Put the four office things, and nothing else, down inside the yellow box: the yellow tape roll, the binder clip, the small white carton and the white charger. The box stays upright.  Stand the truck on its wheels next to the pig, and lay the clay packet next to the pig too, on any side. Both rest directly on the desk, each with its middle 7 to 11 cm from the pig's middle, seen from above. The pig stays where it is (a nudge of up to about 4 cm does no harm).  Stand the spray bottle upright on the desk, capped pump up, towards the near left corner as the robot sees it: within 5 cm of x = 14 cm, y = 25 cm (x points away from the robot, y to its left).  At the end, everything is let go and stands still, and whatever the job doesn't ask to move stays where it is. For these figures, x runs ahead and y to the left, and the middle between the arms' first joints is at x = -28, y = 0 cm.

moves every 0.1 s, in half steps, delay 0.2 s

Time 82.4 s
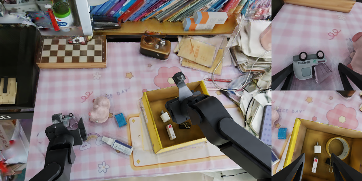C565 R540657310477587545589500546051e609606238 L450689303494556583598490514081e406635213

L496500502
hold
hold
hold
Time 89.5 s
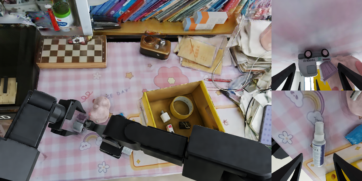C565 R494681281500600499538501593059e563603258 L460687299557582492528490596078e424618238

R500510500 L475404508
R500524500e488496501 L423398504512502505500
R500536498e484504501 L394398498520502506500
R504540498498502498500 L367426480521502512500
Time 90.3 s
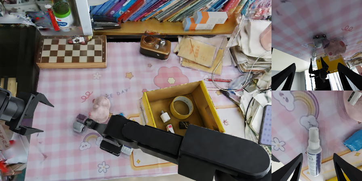C565 R493687284499600502539499592059e560603259 L436662295555583501529480594078e399610227

R503520490 L430482472507504511500
R501514490 L455488480505506508500
R501514488 L465492483501504508500
R499514488 L483498493502500502500e485482491
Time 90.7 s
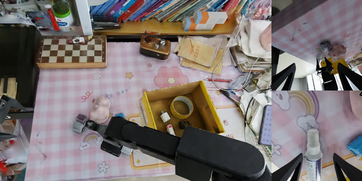C565 R494690284500600501539499592059e559605258 L421658290551586506532475591078e389607218

R499514488 L490500503504496498500e491490493
R501508492 L486502505502496498500
R500504494 L489502507502494494500
R500504494 L487500507502494498500
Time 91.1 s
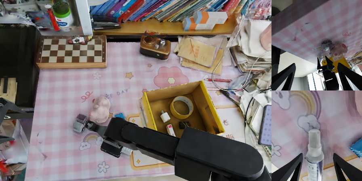C565 R494691283500600501539499592059e558606258 L421658288552585506532474591078e386605217

R500504494 L492502501
R500504494 L492504499
R500504494 L492504499
R500504494 L490502499
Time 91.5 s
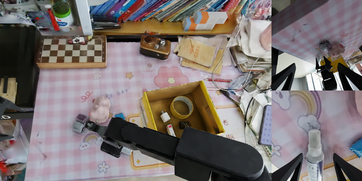C565 R494691283500600501539500592059e558606258 L420658289553584508530472591078e386606216

R500504496 L490502499
L492502499
L492502499
L492502497
L492502499
L492502499
L492502499
L490502499
L490500499
L494500500
L496500500
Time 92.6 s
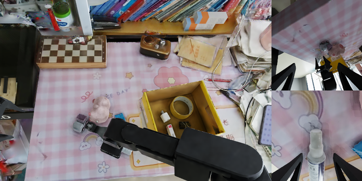C565 R494692282500600500539500592059e558606258 L419658289553584508530472591078e386606216

L496500500
L494500500
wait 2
R500500500500502500460
R500500500500502500460
R500500498500500500460
R500500498500500500470
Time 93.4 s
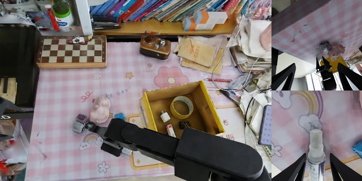C565 R494692282500600500539500592038e558606258 L419658289553584508530472591078e386606216

R500498500500500500470
R500498498500500500470
R500486500
R500472500
R486438497503498510490
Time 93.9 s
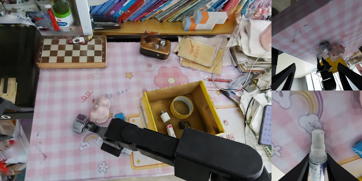C565 R494692282500600500539500592030e559606258 L419658289553584508530472591078e386606216

R467408489506496521490
R437402485515494541490
R413420479522492558490
R413448463523490560490
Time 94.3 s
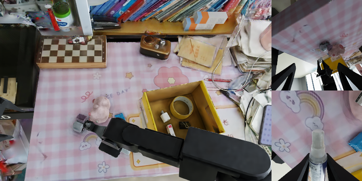C565 R490684282492600503541500591030e562605258 L419658289553584509530472591078e386606216

R415468453520492558490
R422478452518492558490
R423472462520492558490e519570465
R428470466520494558490e511572461
